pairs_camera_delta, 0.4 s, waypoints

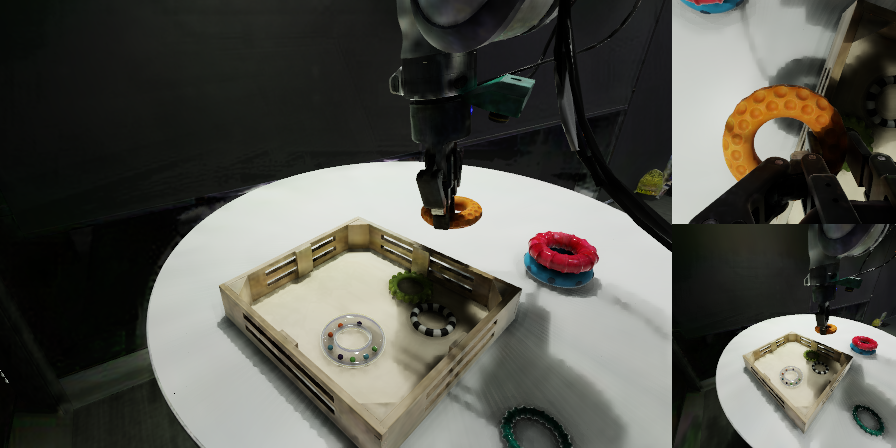R 156 -10 536, 16 90 41, -50 43 -75, 25. Camera 376, -4 -87 -49

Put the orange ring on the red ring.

position x=+147 y=+3 z=-14 rotation rx=+3.7 ry=-3.7 rz=+4.6 grip=-24
